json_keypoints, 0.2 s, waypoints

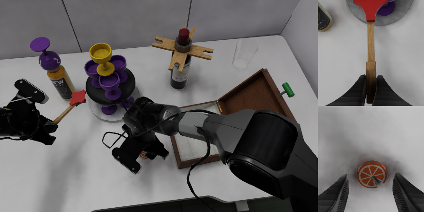R 266 14 27, -1 -1 -100, 68 74 -1, 48. L 317 251 138, 34 -27 -90, -64 -76 -1, 11. Camera 17 1 694, 51 -5 -86, -10 -99 0
{"right": {"points": [267.1, 14.7, 146.6, 243.5, -10.8, 26.9, 289.3, 38.8, 26.3]}, "left": {"points": [276.4, 283.1, 246.1, 307.2, 238.8, 137.8, 327.0, 262.3, 138.2]}}

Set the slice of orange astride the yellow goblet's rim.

{"right": {"points": [266.1, 14.3, 133.0, 244.1, -10.6, 12.8, 290.1, 39.2, 13.2]}, "left": {"points": [277.0, 283.2, 245.9, 310.6, 242.7, 137.6, 323.6, 258.0, 137.7]}}
